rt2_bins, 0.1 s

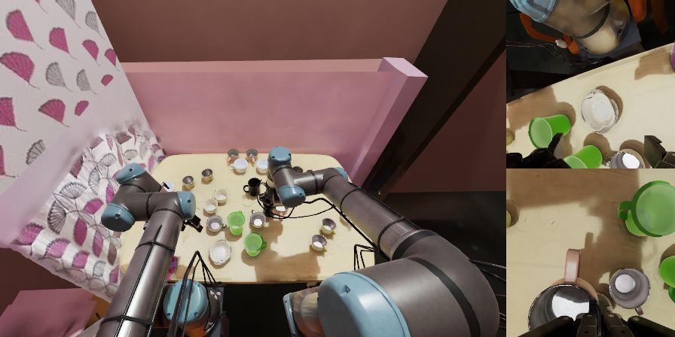R 358 -41 145, 0 1 -100, -4 100 1, 5. L 231 274 197, -14 -43 -89, 28 85 -45, 87. Camera -129 47 932, 67 0 -74, -1 -100 -1

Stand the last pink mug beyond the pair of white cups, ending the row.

0 155 130 131 129 128 134 254 128 128 128 128 128 128 1
